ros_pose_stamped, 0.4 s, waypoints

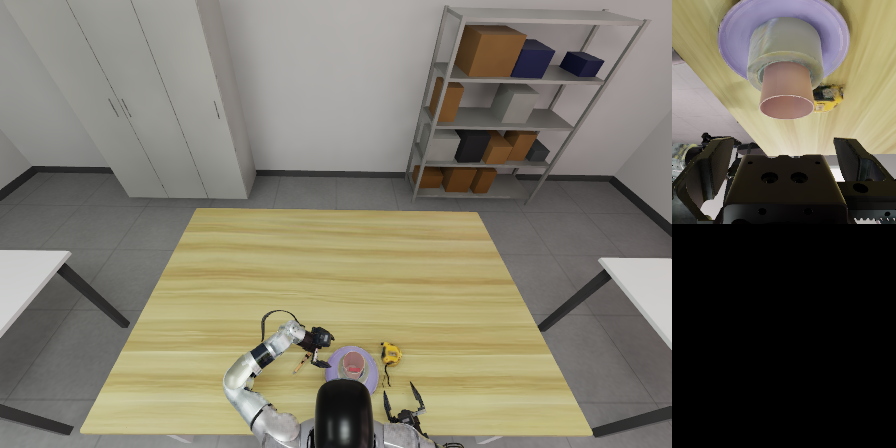R 157 -186 151, 96 25 7, -21 90 -39, 84. L 257 32 190, -8 -72 -69, 99 -11 -1, 83. Camera -99 28 1144, 71 -1 -71, 1 -100 2
right_pose: {position: {x: 0.1566, y: -0.1862, z: 0.1512}, orientation: {x: -0.219, y: 0.644, z: -0.053, w: 0.731}}
right_gripper: {position: 0.0836}
left_pose: {position: {x: 0.2569, y: 0.0316, z: 0.1903}, orientation: {x: 0.684, y: 0.613, z: -0.297, w: 0.262}}
left_gripper: {position: 0.0833}

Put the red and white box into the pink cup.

right_pose: {position: {x: 0.1566, y: -0.1862, z: 0.1512}, orientation: {x: -0.219, y: 0.644, z: -0.052, w: 0.731}}
right_gripper: {position: 0.0839}
left_pose: {position: {x: 0.2582, y: 0.0337, z: 0.1924}, orientation: {x: 0.680, y: 0.615, z: -0.297, w: 0.266}}
left_gripper: {position: 0.0841}
